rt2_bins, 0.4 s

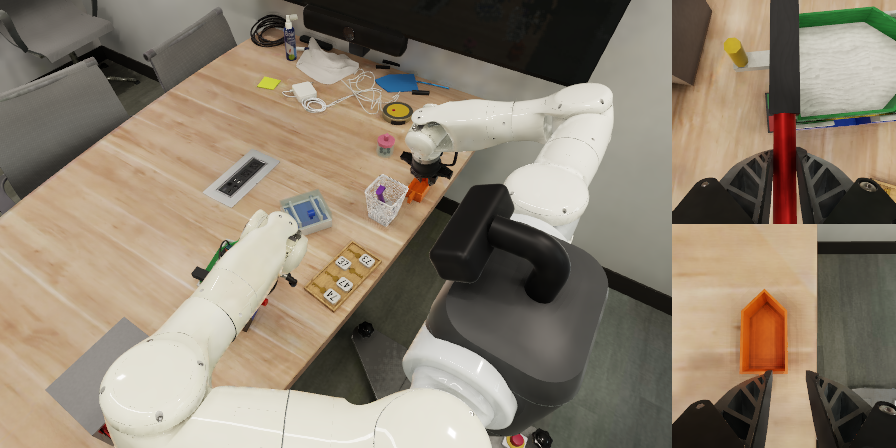R 286 -528 96, 1 -33 -94, -100 -2 0, 22. L 425 52 156, 34 6 -94, 16 -99 0, 16. Camera 31 322 956, 34 -52 -78, -83 -56 1

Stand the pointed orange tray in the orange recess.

0 128 125 119 128 127 128 194 117 130 128 130 129 117 255
